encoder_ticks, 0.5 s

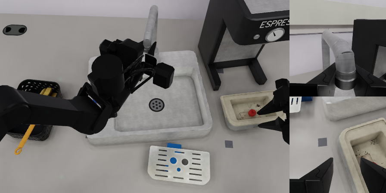R joints -21 116 65 -52 -37 -104, 313 -325 85, 6 63 -77, 99 -15 -5, 40. L joints -44 109 54 58 -17 1, 426 -1 252, 90 -44 -2, -44 -90 0, 21. Camera -4 -6 710, 52 2 -85, 4 -100 0
1814,3369,2791,1455,1624,868,40,1544,3292,2663,2710,1855,2056,21

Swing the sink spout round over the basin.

1768,3511,2978,1282,1638,664,41,1524,3312,2693,2700,1851,2057,17
